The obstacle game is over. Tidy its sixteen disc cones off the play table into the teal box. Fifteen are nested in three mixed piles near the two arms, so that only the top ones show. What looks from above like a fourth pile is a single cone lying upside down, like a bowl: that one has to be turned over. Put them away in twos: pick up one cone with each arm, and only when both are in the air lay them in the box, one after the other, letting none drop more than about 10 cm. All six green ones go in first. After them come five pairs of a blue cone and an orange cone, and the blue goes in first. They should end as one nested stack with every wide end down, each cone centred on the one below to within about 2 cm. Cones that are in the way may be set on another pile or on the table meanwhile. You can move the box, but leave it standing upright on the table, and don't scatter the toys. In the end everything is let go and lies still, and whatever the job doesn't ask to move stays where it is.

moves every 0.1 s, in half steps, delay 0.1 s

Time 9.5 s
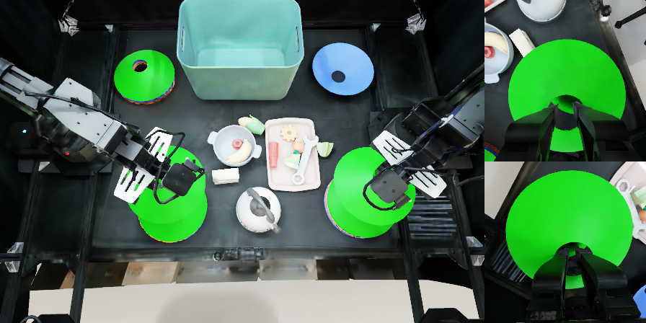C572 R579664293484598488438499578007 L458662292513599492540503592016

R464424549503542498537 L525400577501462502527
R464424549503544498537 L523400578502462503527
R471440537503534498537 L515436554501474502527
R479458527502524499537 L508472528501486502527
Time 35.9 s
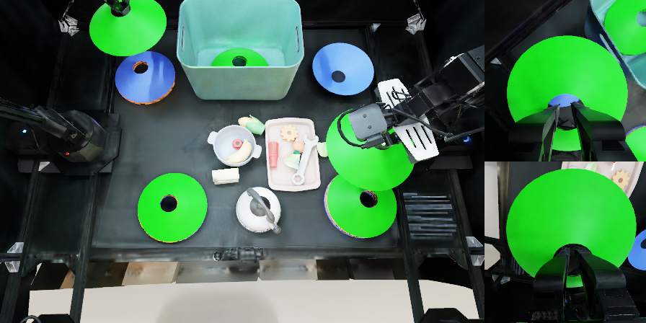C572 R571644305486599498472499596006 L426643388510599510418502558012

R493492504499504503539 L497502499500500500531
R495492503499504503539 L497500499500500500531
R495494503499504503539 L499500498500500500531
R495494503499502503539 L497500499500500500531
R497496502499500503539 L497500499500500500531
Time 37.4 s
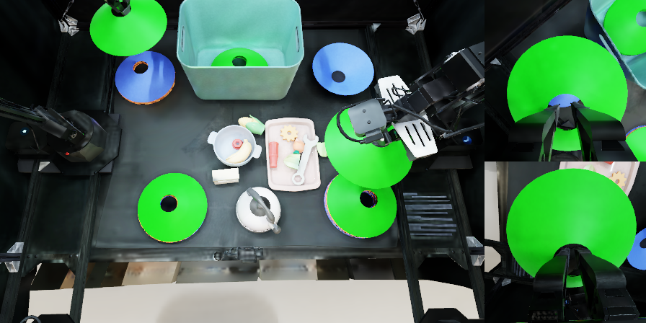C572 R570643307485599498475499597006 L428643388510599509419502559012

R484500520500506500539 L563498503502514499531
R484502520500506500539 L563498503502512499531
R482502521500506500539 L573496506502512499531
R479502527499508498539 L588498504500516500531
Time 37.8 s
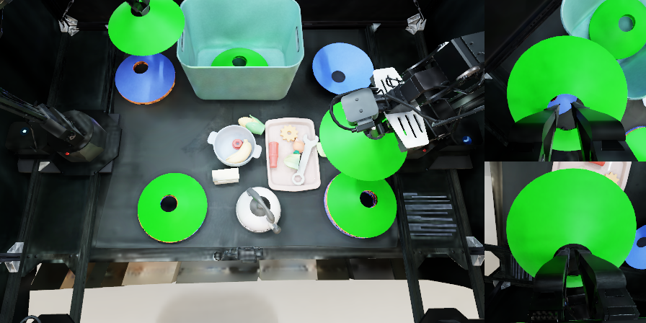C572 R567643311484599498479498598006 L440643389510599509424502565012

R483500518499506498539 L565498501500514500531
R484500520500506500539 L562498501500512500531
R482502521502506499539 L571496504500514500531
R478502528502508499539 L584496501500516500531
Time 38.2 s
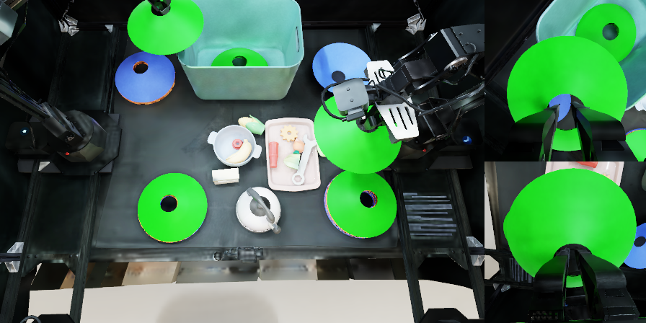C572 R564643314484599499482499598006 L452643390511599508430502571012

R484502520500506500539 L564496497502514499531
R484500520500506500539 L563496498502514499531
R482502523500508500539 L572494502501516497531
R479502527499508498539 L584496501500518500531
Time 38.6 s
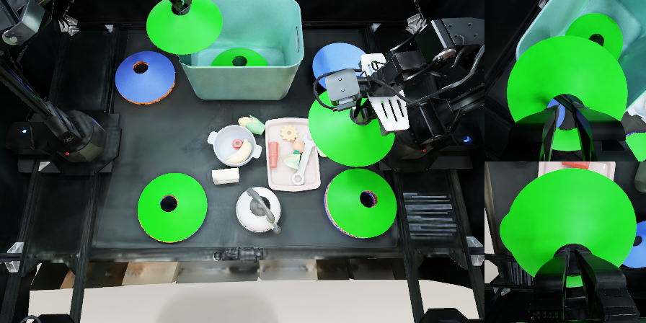C572 R562643318484599500486498599006 L464643391511599507435502576012

R484502520499506498538 L562494496500514500531
R484502520500506500538 L562502494502516499531
R483500522500506500538 L572508497501518497531
R478500528500508500538 L580514499501522497531
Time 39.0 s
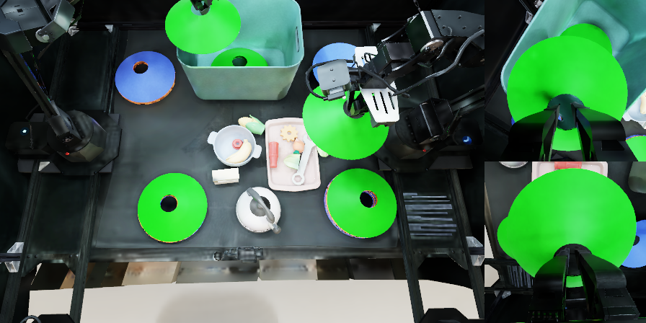C572 R559643322485599500490498599006 L475644391511599506442502581012

R484502520500506500538 L558506494501516497531
R484502520500506500538 L546524494501510497531
R482502523500506500538 L544540498501506497531
R479500530500508500538 L549558499501506497531
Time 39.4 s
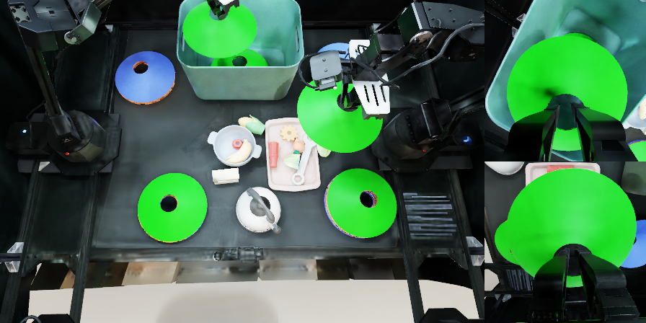C572 R556643325484599501494498600006 L485649392512599505448502585012

R484500520500506500538 L535538495502504499531
R486500519500506500538 L526546493500504500531
R483500522500506500538 L520558494500504500531
R480498529500508500538 L521574496500504500531
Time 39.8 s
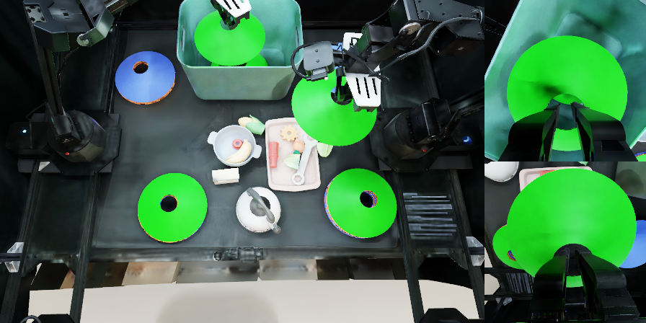C572 R553643329485599502498498600006 L491658392512599505450502586012

R484500520500506500538 L517550494502502499531
R484500520499506498538 L517552494502502499531
R482500523500506500538 L520560494502504499531
R482502528500508500538 L521572496500504500531
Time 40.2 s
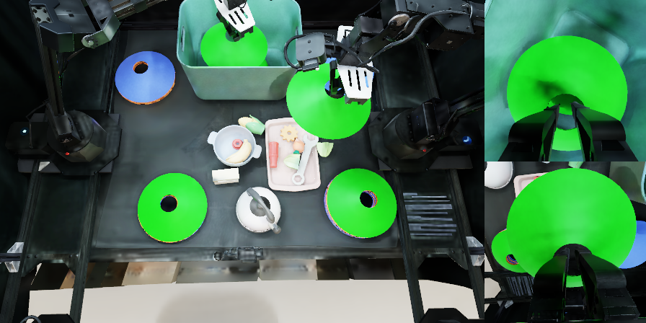C572 R550643333485599502502498600006 L494669393512599505450502587012

R487500520500506500538 L517550496499504498531
R487500517500504500538 L511540495499502498531
R488500515500504500538 L508536495500502500531
R489498516500506500538 L507538493502502499531
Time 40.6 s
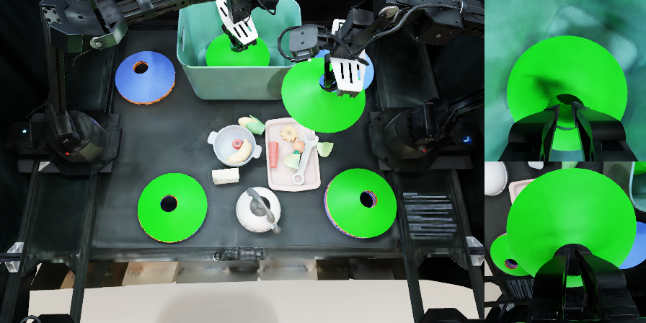C572 R548643336485599503505498600006 L496680393512599504451502587012

R491498513498504501538 L507530493502502499531
R493500511500504500538 L507522496502502499531
R494500509500502500538 L504518495500502500531
R494500509500502500538 L504514495500502500531
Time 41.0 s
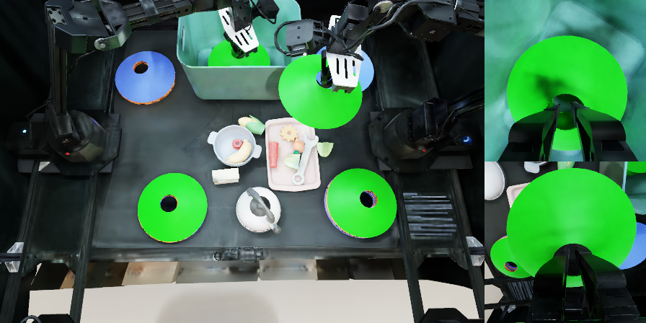C572 R547643338485599503507498600006 L497686393512599505451502587012

R494498509500502500538 L504512495502502499531
R495498508500502500538 L504512495501502497531
R497500507500502500538 L505510497501502497531
R499500506500502500538 L503506498500502500486
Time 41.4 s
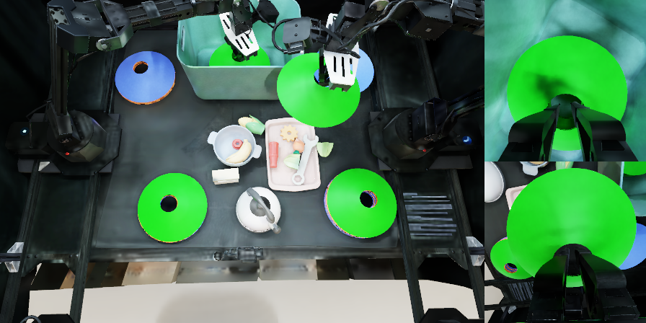C572 R546643339485599503508498600006 L497689393513599504451502587012

R498498504500500500538 L502502496500502500486
R499498503500500500538 L501496497502502499492
R501500502500500500538 L502494499
R501500502500500500538 L502494499
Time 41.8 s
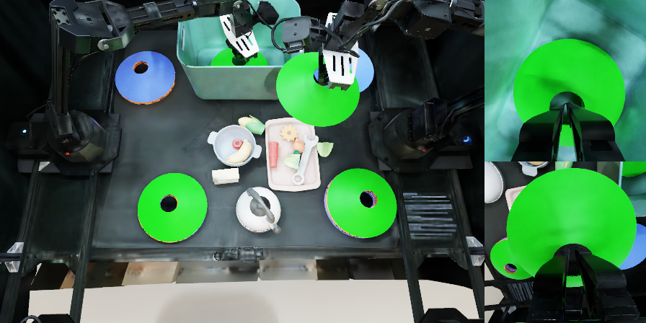C572 R545643339485599503509498600006 L497690393512599504451502587000

R500500500500500500538 L500500500500500500500
R500500500500500500538 L500500500
R500500500500500500538
R500500500500500500538
R499500498500500500538
R500500500500500500538
R500500500500500500538 L500468496
R500500500500500500538 L496440490502502499500
R499500498500500500538 L498416485
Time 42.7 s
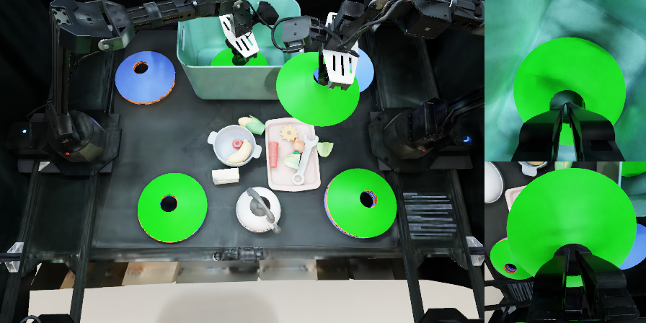C572 R545643340485599503509498600006 L496690392511599504451502587000

R500500500500500500538 L502426489503502493500
R500500500500500500538 L500422481503504493500
R500500500500500500538 L495414473503506493500
R499500498500500500538 L495402465503506493500
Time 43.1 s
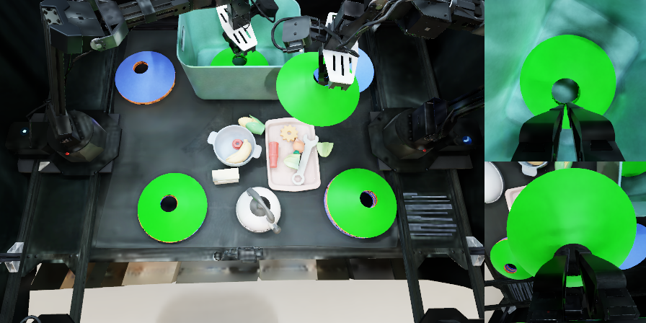C572 R545643340485599503509498600006 L495680390510599503452502588000

R500500500500500500538 L500422474503506493500
R500500500500500500538 L495426470501506494500
R500500500500500500538 L491422463501506494500
R500500500500500500538 L487408456503506493500
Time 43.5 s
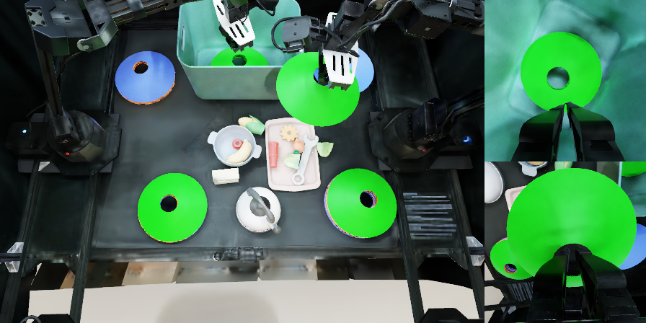C572 R545643340485599503509498600006 L493670385511599503455502589000

R499500498500500500538 L492430469503504493500
R500500500500500500538 L489440457501510494500
R500500500500500500538 L482444445502514496500
R500500500500500500538 L474438433502518496500
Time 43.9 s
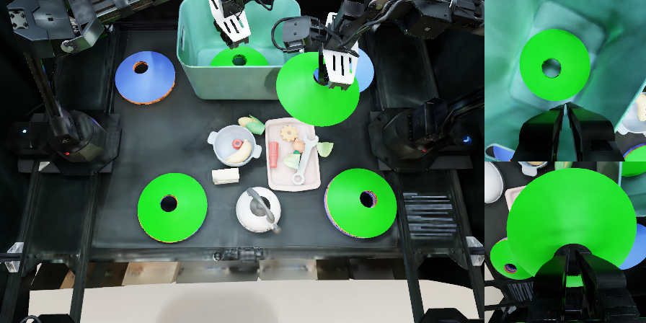C572 R545643340485599503509498600006 L491660379512599503458502591000

R500500500500500500538 L480458449501514497500
R500500500500500500538 L477474446501516497500
R500500500500500500538 L469482437499520498500
R500500500500500500538 L467480422501526497500
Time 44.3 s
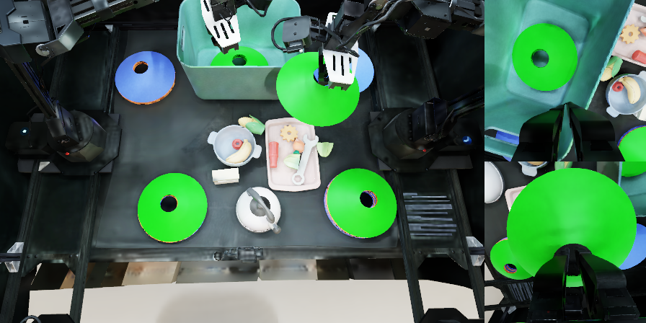C572 R545643340485599503509498600006 L487654370513599503467502594000

R500500500500500500538 L479486440501520497500
R500500500500500500538 L480492442501518497500
R500500500500500500538 L472498437499518498500
R500500500500500500538 L467496422499524498500
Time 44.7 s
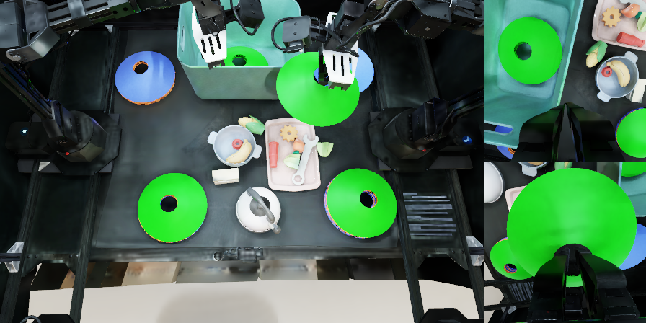C572 R545643340485599503509498600006 L483652359514599501478502598000

R500500500500500500538 L477496441499518498500
R500500500500500500538 L477498441499518498500
R500500500500500500538 L470500438499520498500
R500500500500500500538 L472500437499520498500
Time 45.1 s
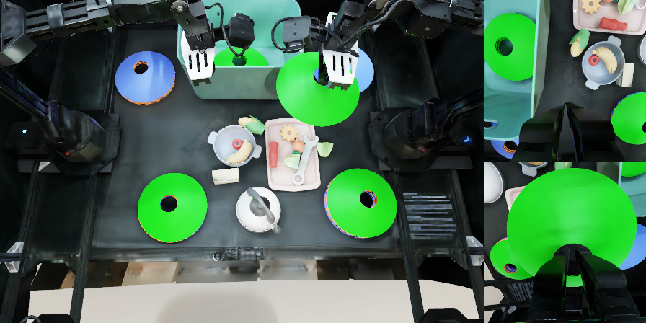C572 R545643340485599503509498600006 L479652349514599499489502599000

R500500500500500500538 L471500428499522498500
R500500500500500500538 L469502425499524498500
R500500500500500500538 L471500436500520500500
R482500523500504500538 L474502436500520500500
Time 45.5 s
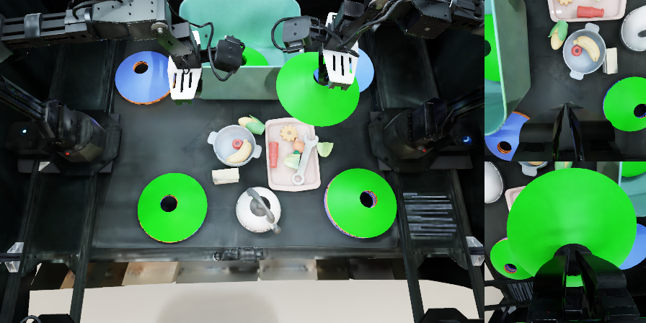C572 R545643340485599503509498600006 L474651337515599497502503600000

R464500549500510500538 L472504437500520500500
R456500568500516500538 L471504436500520500500
R470500550500512500538 L480504453500514500500
R469500548500510500538 L480504453500514500500
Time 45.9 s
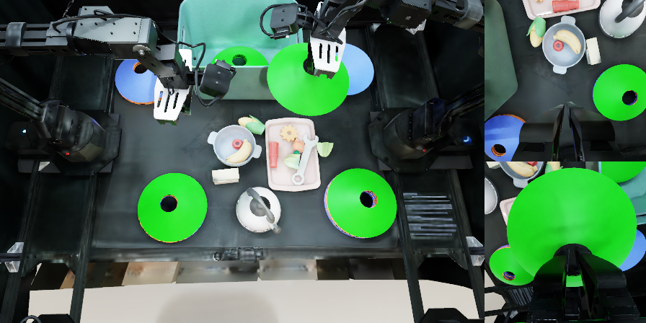C572 R540643347486599504515498599006 L470651326515599495514503599000

R463498554501512502538 L475506449500516500500
R456498568501516502538 L472504437500518500500
R470496550501512502538 L480504453500514500500
R472498549500510500538 L481506455500512500500
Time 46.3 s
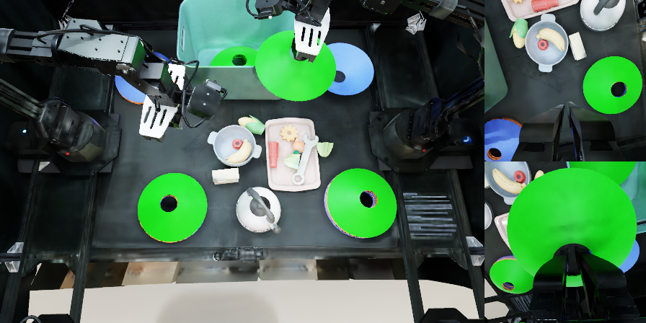C572 R533643356486599505522498598006 L466651317515599494524502597000

R464496556498512501538 L478506450500514500500
R456498568501516502538 L472506437500520500500
R473496550501510502538 L480506453499514503500
R471494547501510502538 L479506456499512503500
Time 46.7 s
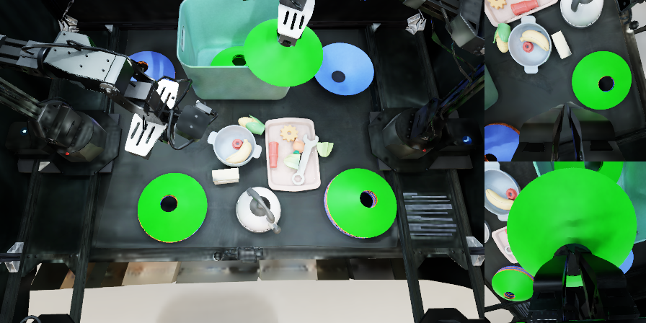C572 R526644365486599506529498596006 L463651308515599492533502594000

R464492556501512502538 L476506451500514500500
R458494569501516502538 L469506437500520500500
R473494550501514502538 L478506455501514502500
R473496550501514502538 L481512460501514502500
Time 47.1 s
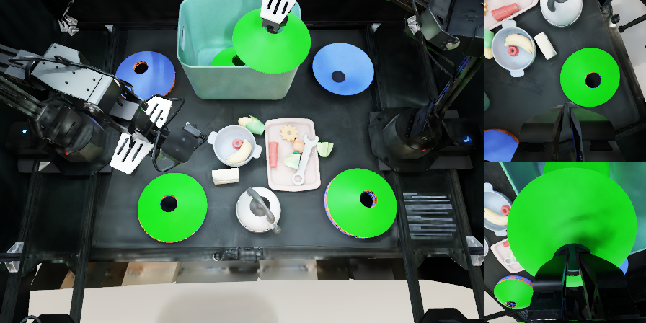C572 R519644373487599507535498594006 L459651300515598491542502591000

R463498554502514503538 L481520455501516502500
R458502565502518503538 L476526444500522500500
R475498547501514502538 L481522460501516502500
R480518532501508502538 L484532467501510502500
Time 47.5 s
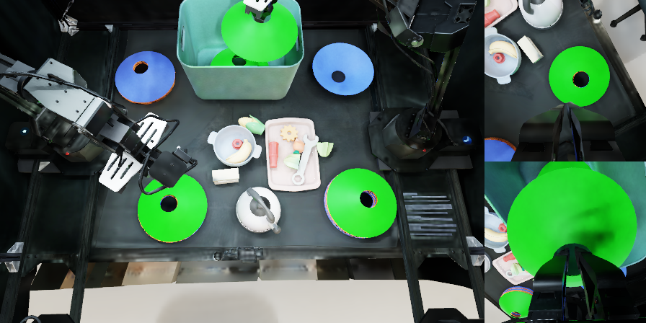C572 R512646382487599508542498591006 L456653292514598489551502586000

R477538524501504502538 L487544468501508502500
R470554524501502502538 L485554462501510502500
R474564519501502502538 L487564468501506502500
R479568511501500502538 L491572478
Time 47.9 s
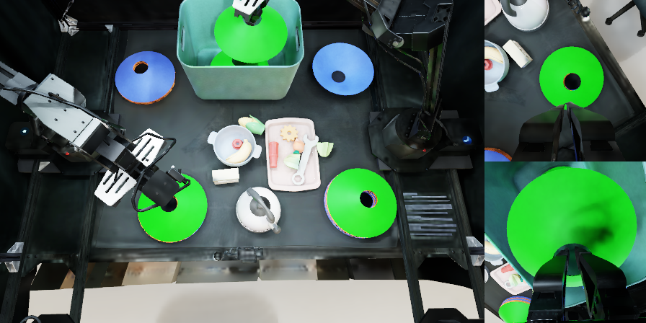C572 R507654386487599508544498590006 L454659286514598488556502583000

R483572506501500502538 L493574481
R492548503500500500538 L495554489
R490548499500498500538 L496558493
R487556499500498500538 L497568495
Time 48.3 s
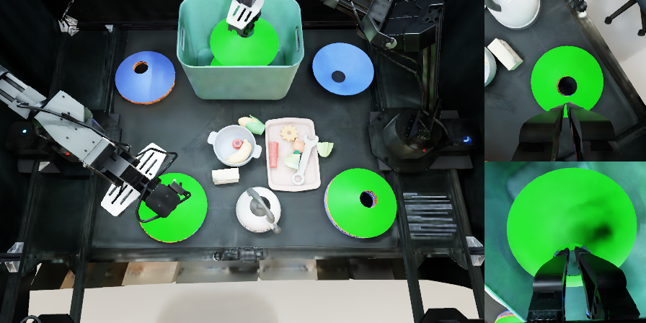C572 R503666388487599508544499590006 L453668283515598488556502583000

R483566496500498500538 L498574497
R487546494500498500538 L498558497
R492538495501498502538 L498550497
R496532493501498502538 L496548498
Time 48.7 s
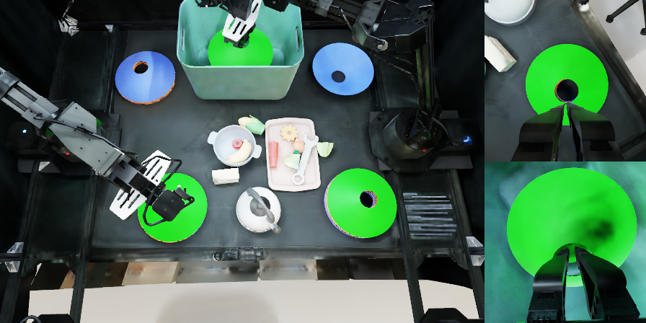C572 R501677388487599507543499590006 L453677283515598488556502583000

R497530495501498502538 L494548499
R500526496500500500538 L496542500
R498518494501500502538 L496536500
R500516493500498500538 L496532500
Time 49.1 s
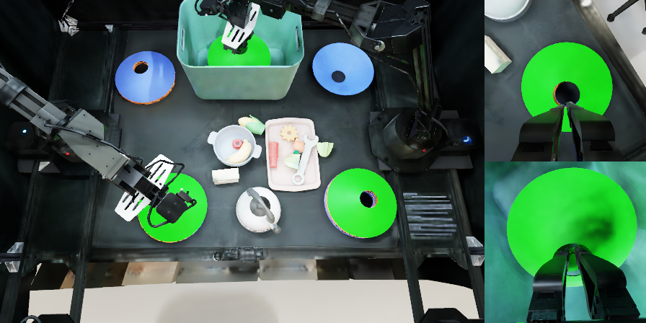C572 R500684388487599508543499590006 L454683283515598488556502583000

R500512493500498500538 L496528500
R501508494501498502538 L494528502
R501508494501500502538 L494528502
R501504497501500502538 L496524500
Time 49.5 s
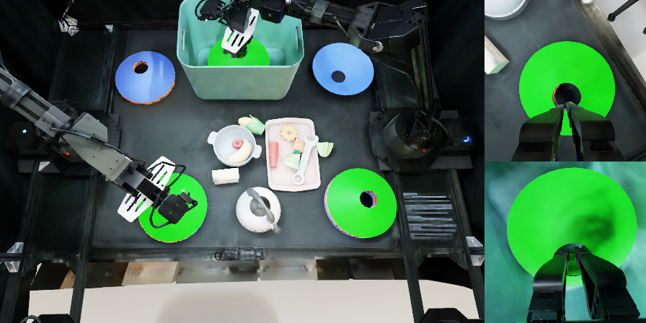C572 R499687388487599507543499590006 L454686283515598488556502583000

R502502496500498500493 L496518500
R502500496500498500493 L494514499
R502494496 L494514502
R503492498 L494514502
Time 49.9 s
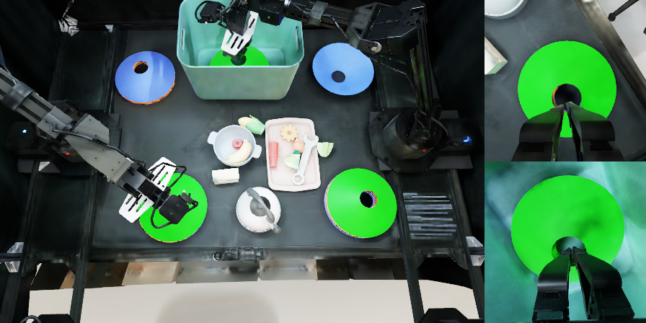C572 R499689388487599507543499590000 L454687282515598488556502583000

R502492496 L494514502
R502492496 L496508500
R500500500500500500500 L500500500
L500500500
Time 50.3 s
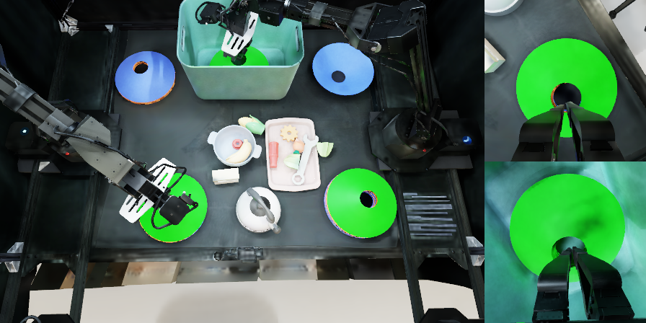C572 R499689388488599507543499591000 L453688283513598488556502583000

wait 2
R506458491
R515418483500498500500
R522378472502496503500
R526358462504494507500
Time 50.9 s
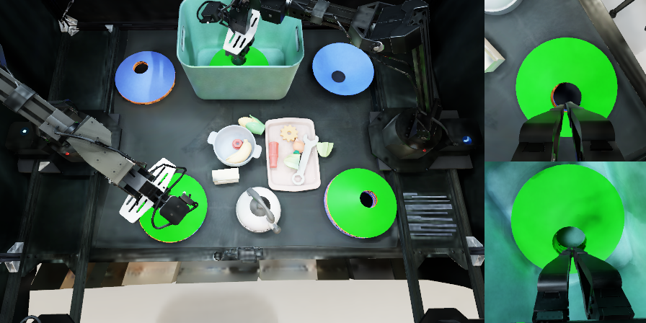C572 R502684386490599506542499591000 L453688283513598489556502583000

R534364450504494507500
R543374442503492505500
R556396431502486503500
R564414426501482502500
